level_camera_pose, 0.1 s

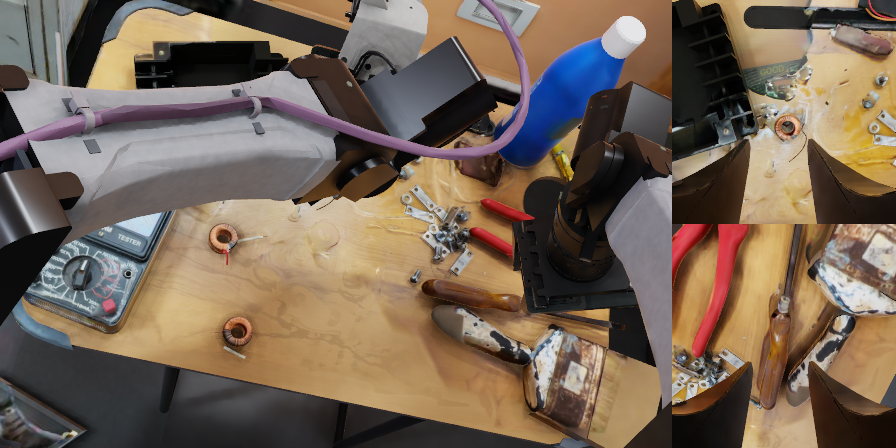R 350 622 216, 40 92 1, 5 -1 -100, 40. L 144 595 345, 12 70 71, 99 -1 -15, 41. Camera 698, 22 90 38, 97 -24 0
R588655304540592501505499400040 L536649336512570571599499485041

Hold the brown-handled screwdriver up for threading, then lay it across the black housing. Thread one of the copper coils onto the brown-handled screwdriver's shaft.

R588658304542591499501499400039 L537654336509568573599501487042
